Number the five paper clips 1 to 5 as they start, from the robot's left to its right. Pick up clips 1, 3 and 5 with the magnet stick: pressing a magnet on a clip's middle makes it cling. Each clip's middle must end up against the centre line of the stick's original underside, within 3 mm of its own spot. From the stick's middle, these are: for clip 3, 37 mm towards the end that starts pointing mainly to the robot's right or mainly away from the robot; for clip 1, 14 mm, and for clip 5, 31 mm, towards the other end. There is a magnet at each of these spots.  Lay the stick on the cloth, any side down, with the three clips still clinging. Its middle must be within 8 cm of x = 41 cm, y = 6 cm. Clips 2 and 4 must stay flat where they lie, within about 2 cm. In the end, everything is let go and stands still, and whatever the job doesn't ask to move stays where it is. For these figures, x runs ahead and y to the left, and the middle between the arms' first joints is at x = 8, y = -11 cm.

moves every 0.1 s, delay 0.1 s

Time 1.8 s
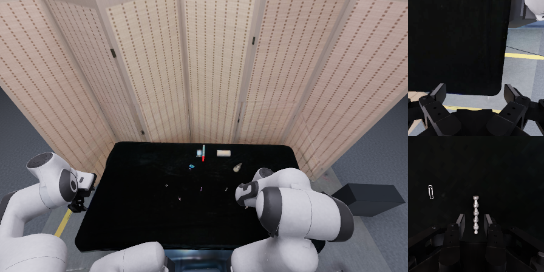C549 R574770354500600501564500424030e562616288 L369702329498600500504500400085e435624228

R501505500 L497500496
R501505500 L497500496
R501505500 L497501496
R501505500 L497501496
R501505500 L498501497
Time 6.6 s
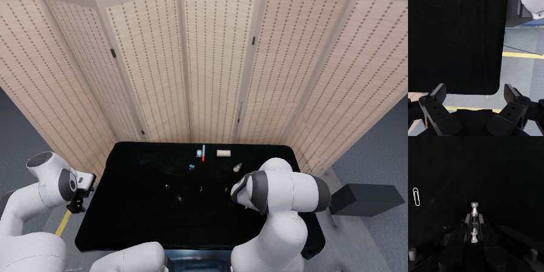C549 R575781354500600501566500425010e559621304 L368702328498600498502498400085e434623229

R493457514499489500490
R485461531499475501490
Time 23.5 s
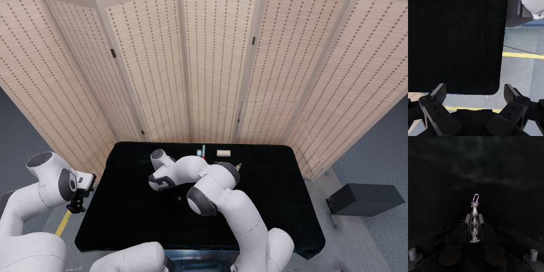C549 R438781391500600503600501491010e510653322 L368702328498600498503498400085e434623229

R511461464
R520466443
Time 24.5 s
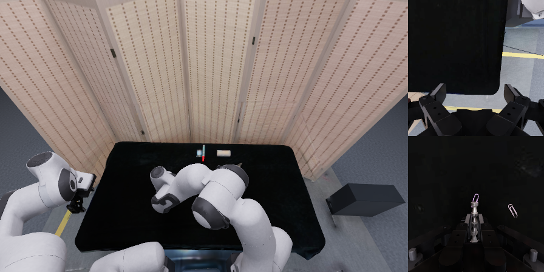C549 R445779360500600503600500491010e515637309 L368702328498600498503498400085e434623229

R510507492
R508503495
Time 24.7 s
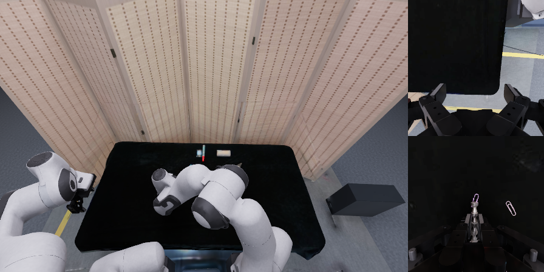C549 R446780359500600503600500491010e514637309 L368702328498600498503498400085e434623229

R506501496
R506500497
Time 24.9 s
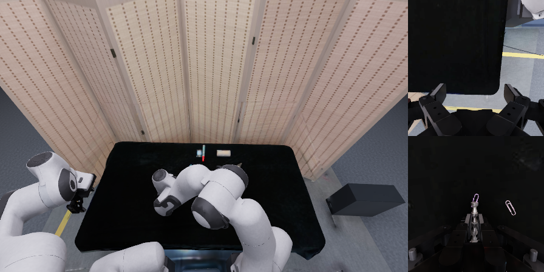C549 R446780359500600503600500491010e514638309 L368702328498600498503498400085e434623229

R506500497
R505499497
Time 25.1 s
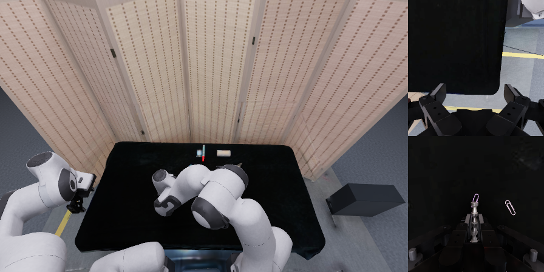C549 R447781359500600503600500491010e514638309 L368702328498600498503498400085e434623229

R505499498
R505499498
R505499498
R505499497
R504499497
R504498497
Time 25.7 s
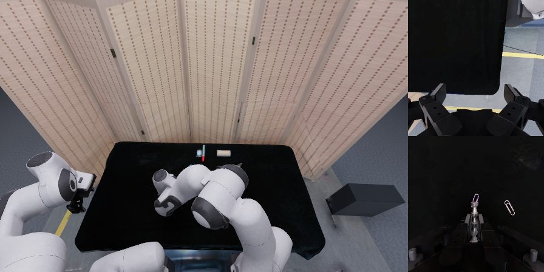C549 R447781359500600503600500491010e515637309 L368702328498600498503498400085e434623229

R503498498
R503498498
R503498498
R503498498
R503498498
R503498497
R502498497
R502497497
R501498497
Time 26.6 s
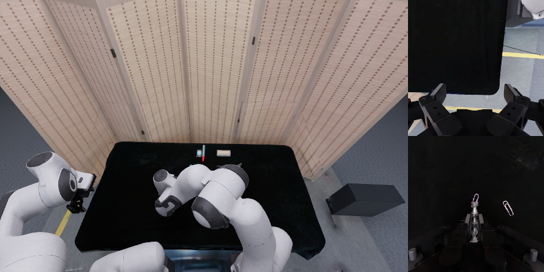C549 R448781359500600503600500491010e515637309 L368702328498600498503498400085e434623229

R501498497
R501498497
R501498497
R501498497
R501499497
R500500498
R500500499500500500516
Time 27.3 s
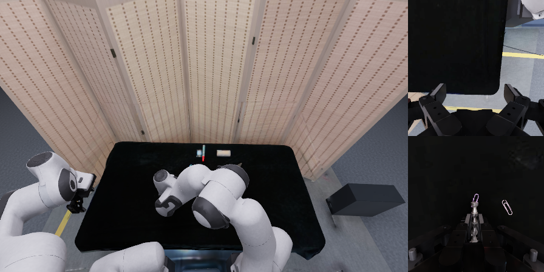C549 R448781358500600502600500491010e515637309 L368702328498600498503498400085e434623229

R499500499500500500516
R499500499500500500516
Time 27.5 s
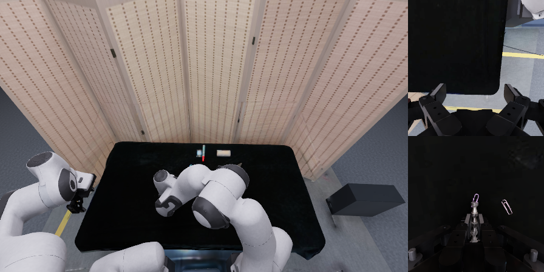C549 R448781358500600502600500491019e515637309 L368702328498600498503498400085e434623229

R499500499500500500507
hold
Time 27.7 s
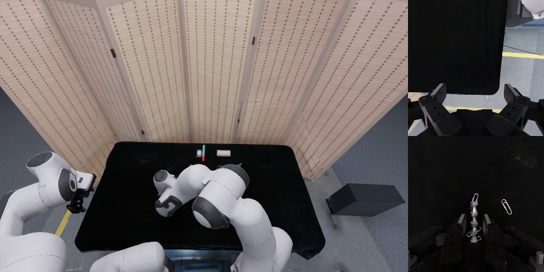C549 R448781358500600502600500491026e515637309 L368702328498600498503498400085e434623229

hold
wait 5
R499493501500500500519
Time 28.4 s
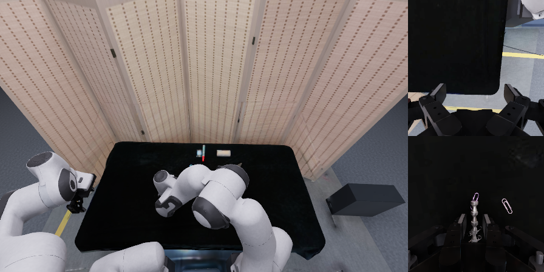C549 R448781358500600502600500491026e515637309 L368702328498600498503498400085e434623229

R500486501500500500519
R500466501500500500516
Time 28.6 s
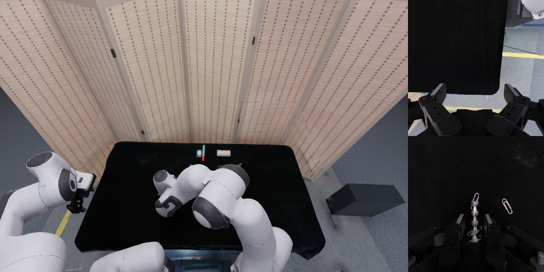C549 R447780358500600503600501491038e515637309 L368702328498600498503498400085e434623229

R501448499500500499507
R504435498
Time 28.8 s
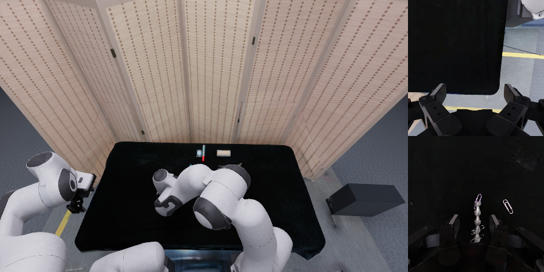C549 R446775359499600504600501491045e517634307 L368702328498600498503498400085e434623229

R506428496
R507441494
